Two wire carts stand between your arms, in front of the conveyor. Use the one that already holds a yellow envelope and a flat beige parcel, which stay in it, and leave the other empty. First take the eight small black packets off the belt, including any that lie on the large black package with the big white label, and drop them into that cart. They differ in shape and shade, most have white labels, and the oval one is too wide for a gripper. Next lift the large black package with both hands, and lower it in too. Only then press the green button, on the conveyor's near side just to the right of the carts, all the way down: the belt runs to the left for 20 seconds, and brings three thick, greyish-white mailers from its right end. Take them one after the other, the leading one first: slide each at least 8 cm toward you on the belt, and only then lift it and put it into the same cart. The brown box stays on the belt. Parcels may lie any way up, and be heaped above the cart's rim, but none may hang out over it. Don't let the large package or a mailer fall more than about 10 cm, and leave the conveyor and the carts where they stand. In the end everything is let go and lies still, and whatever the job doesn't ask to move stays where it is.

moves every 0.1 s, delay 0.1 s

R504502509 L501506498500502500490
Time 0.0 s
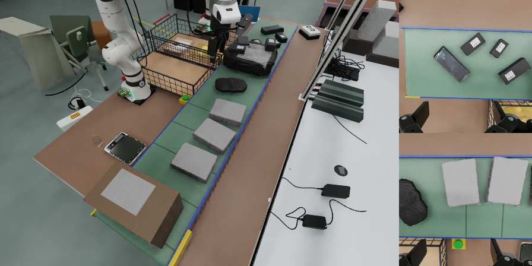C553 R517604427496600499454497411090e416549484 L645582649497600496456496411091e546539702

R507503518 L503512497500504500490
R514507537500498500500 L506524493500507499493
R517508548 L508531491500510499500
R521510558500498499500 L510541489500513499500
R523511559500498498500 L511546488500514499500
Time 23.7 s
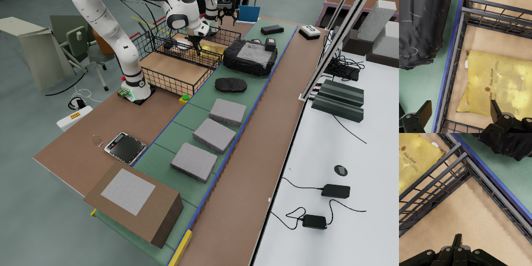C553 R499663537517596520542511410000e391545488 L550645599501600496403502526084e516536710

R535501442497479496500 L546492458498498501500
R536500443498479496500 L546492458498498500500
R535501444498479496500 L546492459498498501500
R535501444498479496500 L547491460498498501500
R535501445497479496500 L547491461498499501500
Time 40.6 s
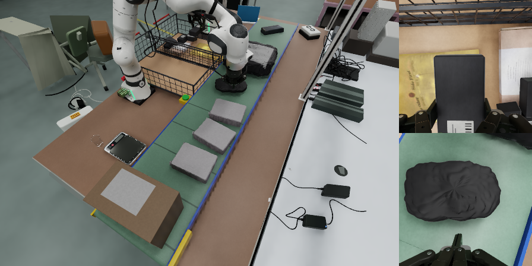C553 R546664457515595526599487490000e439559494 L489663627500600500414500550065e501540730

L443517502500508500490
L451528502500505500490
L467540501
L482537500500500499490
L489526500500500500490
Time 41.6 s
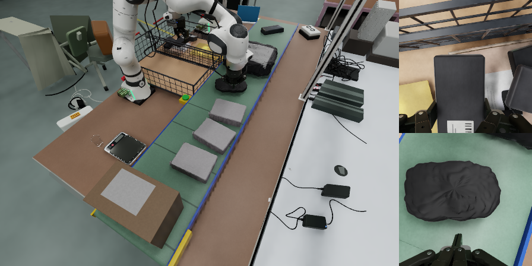C553 R546664457515595526599487490000e439559494 L461684629500600499419501559069e498540705

L502499501501500500518
L501501501500500500508
L500501502
L501501502
hold
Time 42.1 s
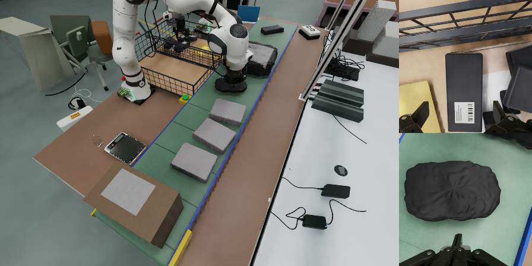C553 R546664457515595526599487490000e439559494 L460683629500600500419500559091e499540705

hold
hold
hold
L503492501
L505484500
L504487502
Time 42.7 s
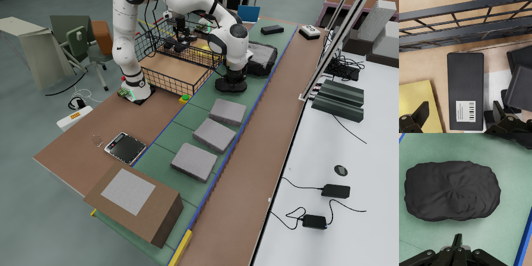C553 R546664457515595526599487490000e439559494 L461681629500600499419501559091e500539706

L511489503502500499500
L510480502500500499500
L514462504e479501569
L531456506499494501500
L547464511500488500500
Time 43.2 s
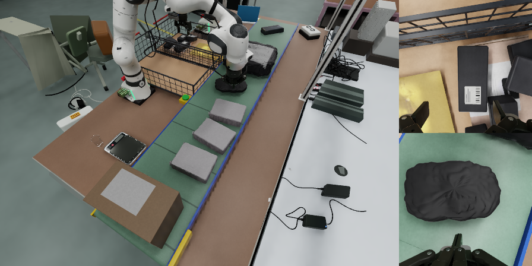C553 R546664457515595526599487490000e439559494 L467669630501600500418501557091e504538717

L559486511501482501500
L560495510500478501500
L562500512500477500500
L562499512500477500500
L560498511500476501500
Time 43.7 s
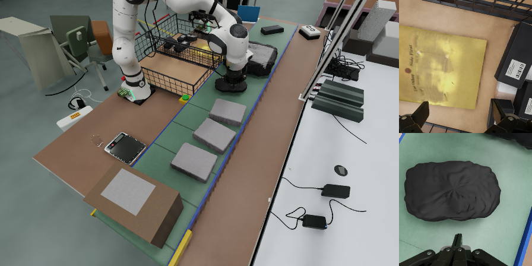C553 R546664457515595526599487490000e439559494 L499663636501600500403501522091e501542738

L561499510500476501500
L561499511500477500500
L562499510500477500500
L563498510500477499500
L562498510500477500500
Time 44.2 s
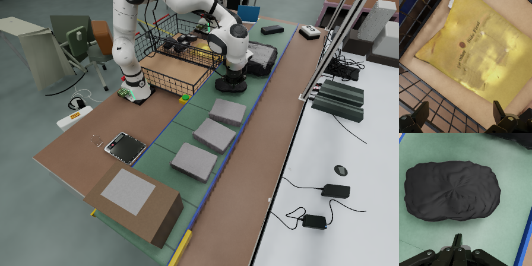C553 R546664457515595526599487490000e439559494 L532663641500600500403500477091e496544738

L562499510500477500500
L562500509500476500500
L563500508501476500500
L563498507501477500500
L563498508500477500500
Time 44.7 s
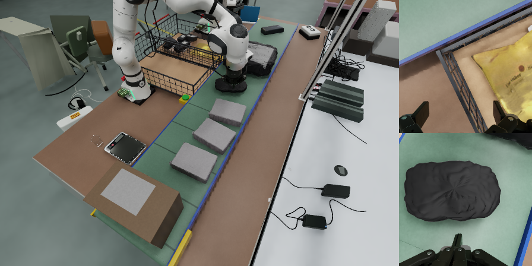C553 R546664457515595526599487490000e439559494 L565663647500600500423500436091e498540723

L563499508500477500500
L562500509500477500500
L564499508500476500500
L564499508500476500500
L563499508501477500500
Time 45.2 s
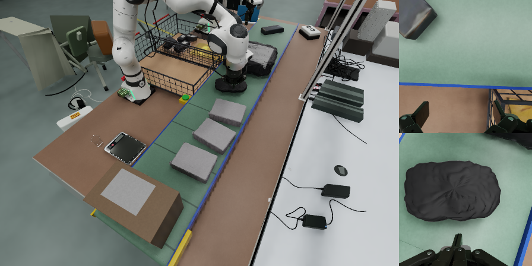C553 R546664457515595526599487490000e439559494 L598663653500600499460500409091e517536706

L563499508501477500500
L563498508501477500500
L564498509500477501500
L563498508500476501500
L558498508500479500500
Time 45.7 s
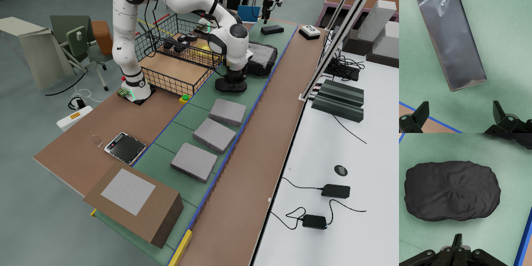C553 R546664457515595526599487490000e439559494 L631663658500600500504500400091e545538702

L551498506501482500500
L534497503501487500500
L524498502501491501500
L510498500500496500500
L503498500
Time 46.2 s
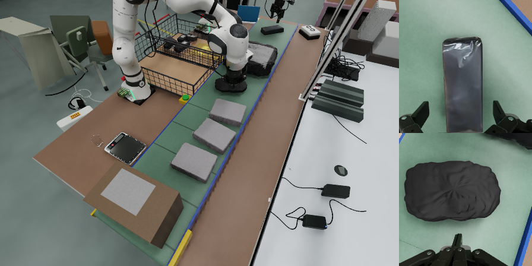C553 R546664457515595526599487490000e439559494 L651663661500600500529500404091e562545703

L499498499
L500498499
L500498500
L500498500
hold
hold
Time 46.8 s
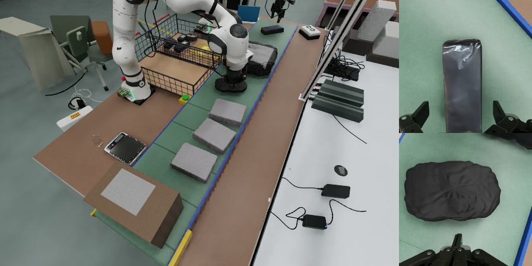C553 R546664457515595526599487490000e439559494 L651663661500600501529500404091e563545703

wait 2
L501506500
L501513501
L503522501499500501500
L504527501
L503526500
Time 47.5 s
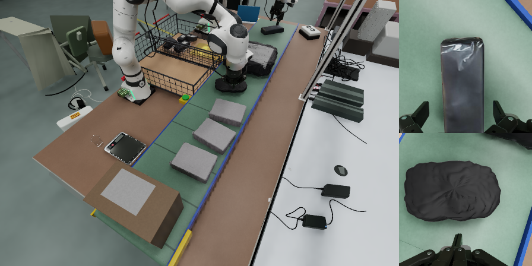C553 R546664457515595526599487490000e439559494 L651669662499600500530500404091e565546703

L502524499
L501518499
L502515500
L502509501
L501505500
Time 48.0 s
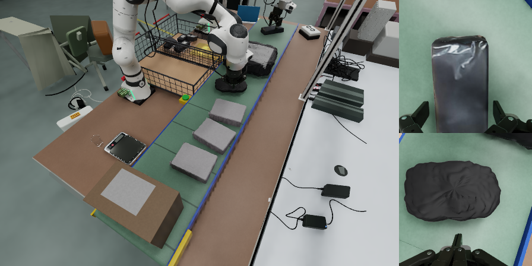C553 R546664457515595526599487490000e439559494 L651679662499600499529500404091e570549703

L501502499501499499460
L501501499501499500460
L501502500500500500460
L502502500500500500460
L501502500500500500460
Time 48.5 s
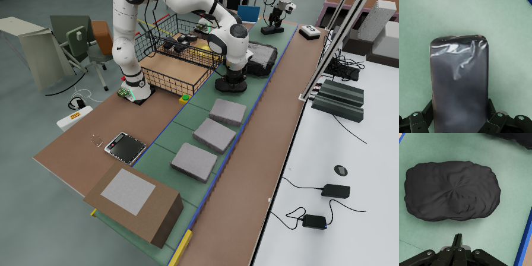C553 R546664457515595526599487490000e439559494 L651679662499600500530500405074e571550703

L501502500500500500460
L501502500500500500460
L501502500
L501502500
L501502500
L501502500
L501502500
L501493500
L501483500
L498466499
L493455499
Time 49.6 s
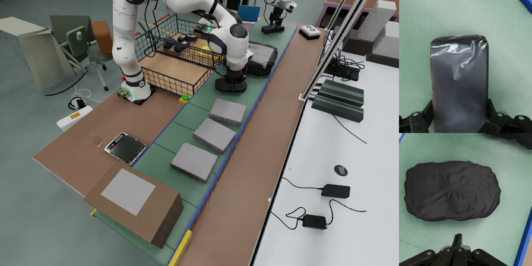C553 R546664457515595526599487490000e439559494 L652676662499600500530500405074e569549703

L477464496500506500490
L464479495500511501490
L445494491500515501490
L440497490500519500490
L434499489500520499490
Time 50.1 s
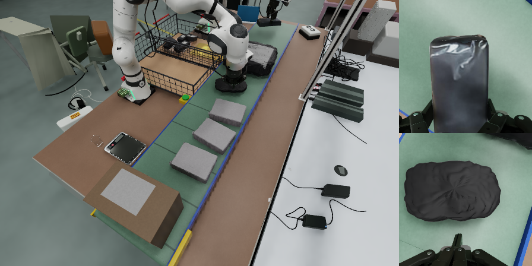C553 R546664457515595526599487490000e439559494 L636663659498600501511501401074e551541703

L434499490500520499490
L435499491500520500490
L435498490500520500490
L435499490500520500490
L435499490500520500490
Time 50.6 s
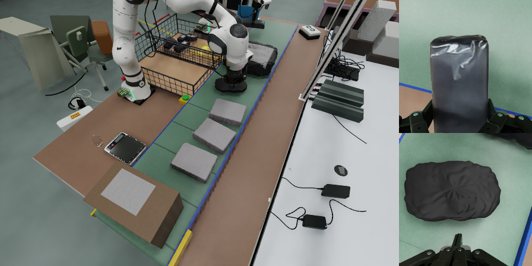C553 R546664457515595526599487490000e439559494 L602663653499600502472501404074e523536704

L436499490500520500490
L436499490500520501490
L435499491500520501490
L436499491500520500490
L436499491500520500490
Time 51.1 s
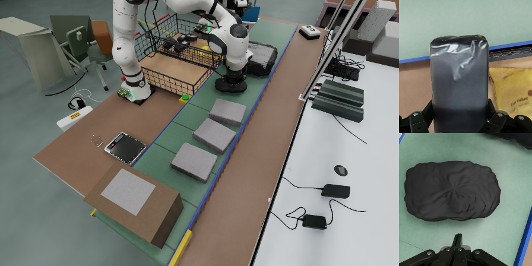C553 R546664457515595526599487490000e439559494 L568663647499600503437501422074e501539716

L435499491500520500490
L436500491500520501490
L437500491500520500490
L437500493500520500490
L436499494500520500490
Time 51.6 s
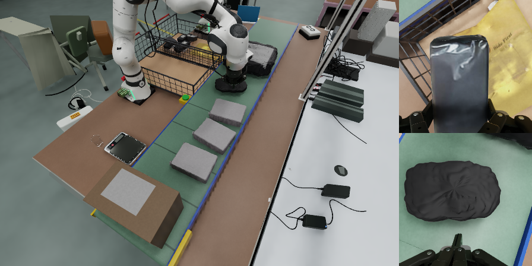C553 R546664457515595526599487490000e439559494 L534663641500600503412501453074e494543732

L436499501501520501490
L437499506501520501490
L439500515500520500490
L439499521500520500490
L444500530500520500490
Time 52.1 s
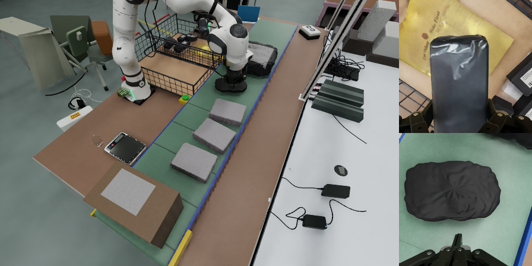C553 R546664457515595526599487490000e439559494 L500663644500600504400501491074e498545744

L447500534500520500490
L451500539500520500490
L453500542500520500490
L454503543501520501490
L454506543500520500490
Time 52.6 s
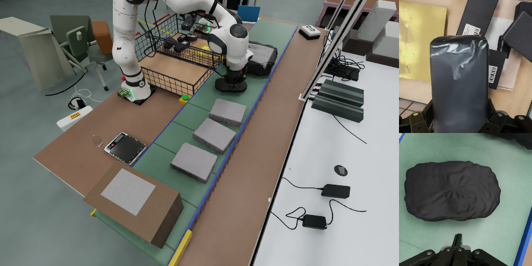C553 R546664457515595526599487490000e439559494 L473663663502600504405500530074e507549758

L459517534500515500490
L463529526500510500490
L474540513501504500490
L479542506
L487533501
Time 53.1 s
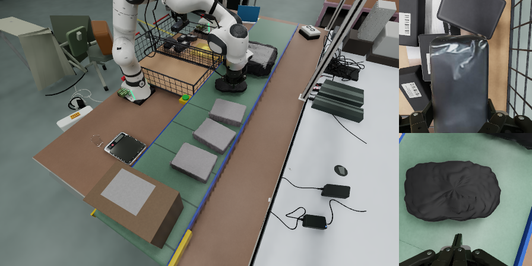C553 R546664457515595526599487490000e439559494 L454676678502600504413500549074e508546755

L491524500
L497509500500499500517
L499502501500499500517e496503505
L500498501500500500517e500504509
L501499501500500500510
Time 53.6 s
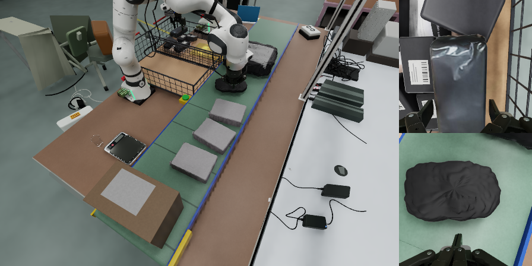C553 R546664457515595526599487490000e439559494 L451683678502600504413499549085e501544745

hold
L502501500
L502501501
hold
hold
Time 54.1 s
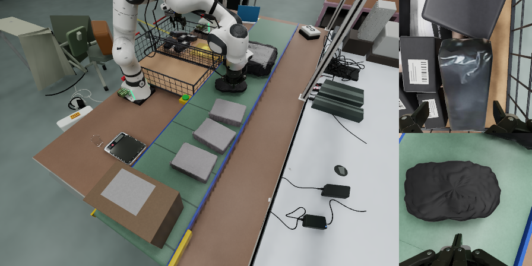C553 R546664457515595526599487490000e439559494 L451683678502600504413499548091e501545748

hold
L502491497
L503483494
L507466487
L509456482
L517457468498500498500
L522466458497499497500
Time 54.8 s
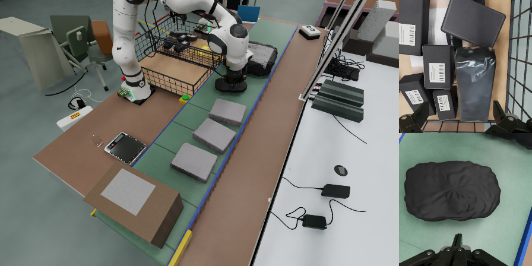C553 R546664457515595526599487490000e439559494 L454669671501600503412500548091e505546753

L527484447496498496460
L528493442495498495460
L528501441494498495460
L526501441494497495460
L526500441494497495460
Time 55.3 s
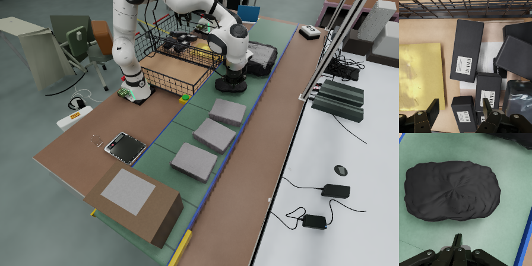C553 R546664457515595526599487490000e439559494 L468663643508599494411510544061e497546745

L526500440494498495460
L527501441494498496460
L527501441495498496464
L527501441495497495475e493498450
L526500440494497495485
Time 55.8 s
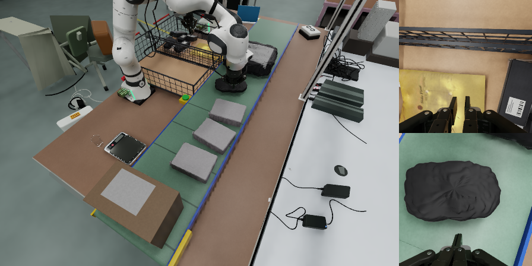C553 R546664457515595526599487490000e439559494 L483663613517597485410521538011e489544724

L525501440494498495495
L526501441494498495500
L526501441494497495500
L527500440494497495500
L526502441494498495500
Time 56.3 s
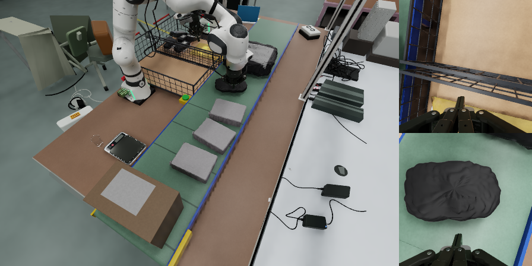C553 R546664457515595526599487490000e439559494 L498663582525593475410532530000e483549701

L526502440494498496500
L526502441495497496500
L526501440495497496500
L526501440495498495500
L526502440494498495500
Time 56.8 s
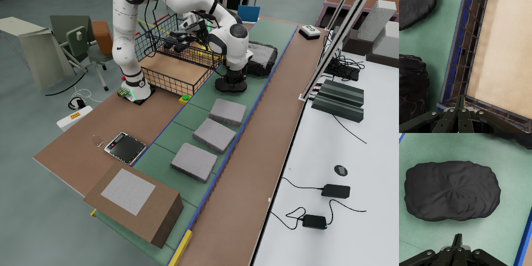C553 R546664457515595526599487490000e439559494 L513663551534588467412542522000e477563679

L526502440494497496500
L526501440494497496500
L527501440495497496500
L526501440495497496500
L523502445495498496500
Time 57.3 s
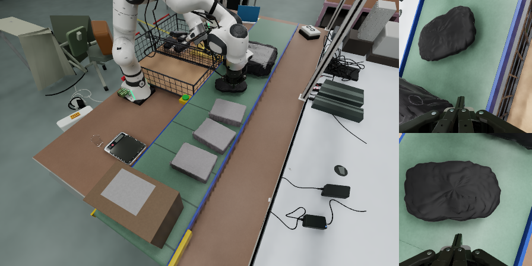C553 R546664457515595526599487490000e439559494 L527663521543581459415551513000e480582658

L521501450496498497500
L514501466497498498500
L509500476
L502500490
L500501497
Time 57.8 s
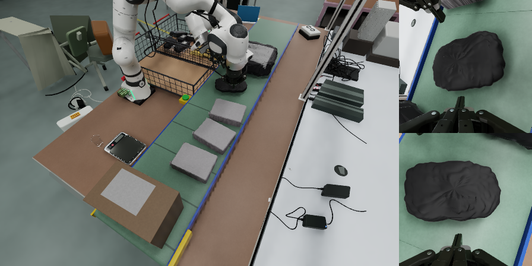C553 R546664457515595526599487490000e439559494 L536663502547576456417555508000e490598645

hold
hold
hold
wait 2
R501508500 L504506499
R502516501 L508513498
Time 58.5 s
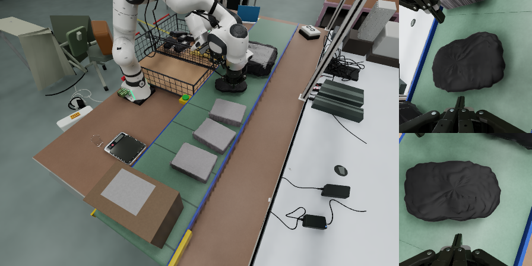C553 R546664457515595526599487490000e440559494 L536664501547577456417555508000e491599644

R502529501 L514522496
R502534501 L516526493
R501528501 L515525494
R502519503 L512522495
R502507506 L507514495
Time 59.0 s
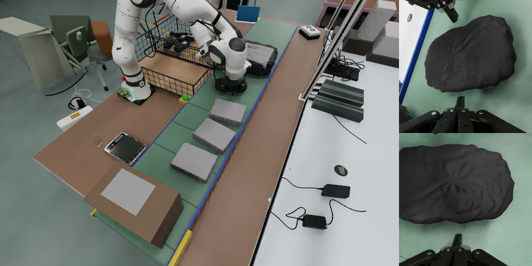C553 R547678458515595526599487490000e445563495 L543675500547576456417556507000e495605641

R501503507 L504508494
R501500507 L501502493
R500499508 L500501494
R500499509 L498500492
R500499509 L499500491
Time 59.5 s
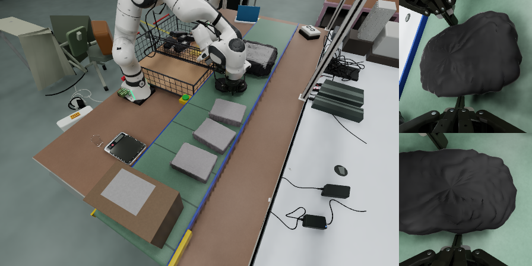C553 R547679461515595526599487491000e445563495 L545678498547577456417555507000e498609640

R500493509 L499493492
R499486510 L500486493
R496475514 L497475497
R494468516 L495468500
R490467520 L491467503
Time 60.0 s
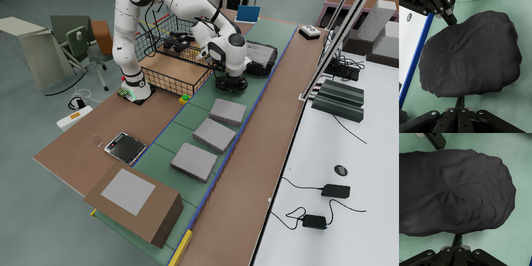C553 R547673460516596524598486490000e442561496 L544673497547577457417555507000e499608639

R489470521 L490469504
R490478519 L491477503
R493484517 L494483501
R496493513 L498492497
R499497511 L500496495
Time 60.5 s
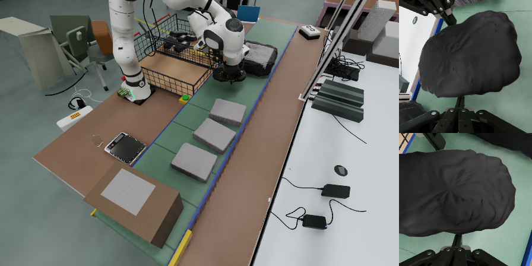C553 R543662464516596525599486490000e434555495 L540661501547577458417555507000e494599643

R499498511 L501497494
R499498511 L500497494
R499498511 L500497494
R499498511 L500497494
R499498511 L500497494
R499498511 L501497494
R494498515 L495497499
R488497520 L490496504498503499500
R477496529503501500500 L480494513499504499500
R471495534503502500500 L475493518499504500500
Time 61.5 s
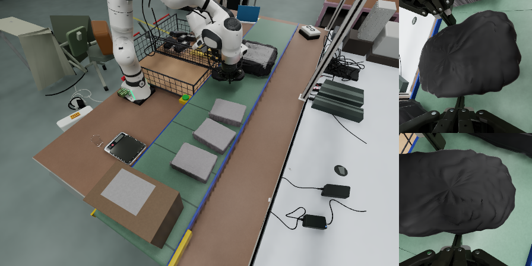C553 R540662466516596525599486490000e429554495 L537661503547577457417555508000e490596646

R462495541503502501500 L468492526500504501500
R459495546503503501500 L465492531500505500500
R455495552503503501500 L462492537500505500500
R456495553503504500500 L462492538499505500500
R458496555503504501500 L465492539500506501500
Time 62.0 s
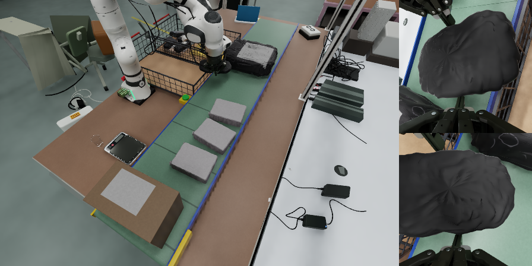C553 R520660484516595527598488484000e407547489 L519659521544579457417554514000e476583661

R460496556503504501500 L466493541500506501500
R462496557503503501500 L468493542500505501500
R463496558502503500500 L469492542499505500500
R465497559502504500500 L471493543499505500500
R467497560502504500500 L473493544499506500500
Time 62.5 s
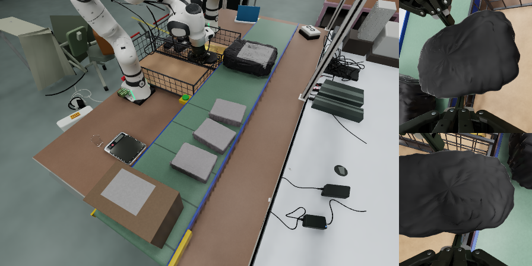C553 R500660509516594529597490477000e386546484 L501657546539581456417552521000e468570684

R469497561503504501500 L476493546500506501500
R471497562503504501500 L477493546500505501500
R474497563503504500500 L480494547500505501500
R475498564503504500500 L481494548499505500500
R477498565503504500500e498499508 L483494549499505501500
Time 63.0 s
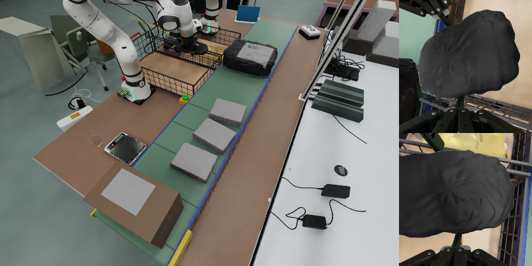C553 R485660537517594530595493470000e376548483 L489656574535583456418550529000e468560708

R479497565503503500500e504497511 L484494549499505501500
R481498565502503500500 L485495549500505501500
R482498566502504501500 L486496550500505501500
R482498566503504501500 L486495550500505501500
R482497566503504500500 L486495550500505501500
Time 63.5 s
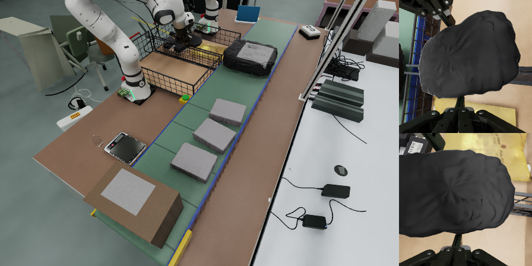C553 R474661567517593531593495463000e379547489 L481656603530584456420548536000e476555735

R482497566503504500500 L485495550500505501500
R482496566503504500500 L485495551500505501500
R483496566503504500500 L485495551500504501500
R483496565503504500500 L485496551500504501500
R482498565503504500500 L484498550500505501500
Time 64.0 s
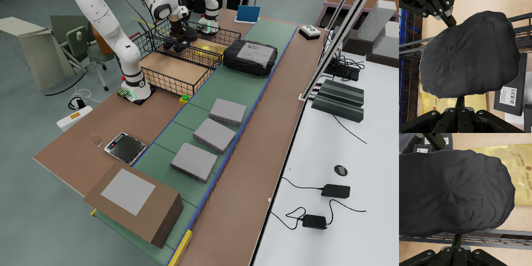C553 R464662598518593533590498457000e388545500 L473656633526586456422545543000e492557760

R483500564503504500500 L485500549500505501500
R483506559503503499500 L483506545501504501500
R482510554502503499500 L482510540501503501500
R483515543 L481516530
R484516538 L481520526
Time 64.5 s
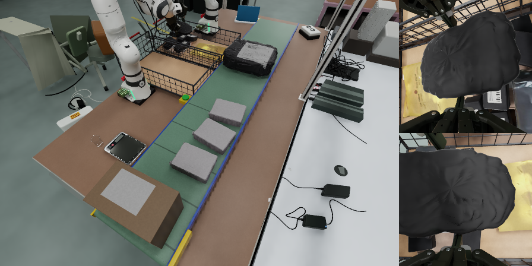C553 R453667625519592534587500451000e400547514 L464660659521588457424543549000e510561774

R486517531 L481522520
R486518527 L481523517
R491513519 L486518508
R495508514 L490513504
R500500509 L495505499
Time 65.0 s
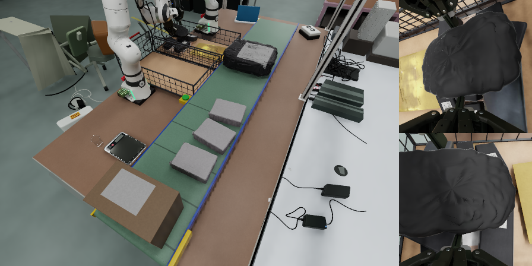C553 R445678636519592534587499451000e411551524 L457670669522587456424543549000e508562775

R501496508 L496501497
R503494506 L498500496
R503494506 L498500496
R503494506 L498500496
R503494506 L498500496
R503494506 L498500496
R503494506 L498500496
R501494498 L501497503
R498493491 L503495510
R497484488 L504482511
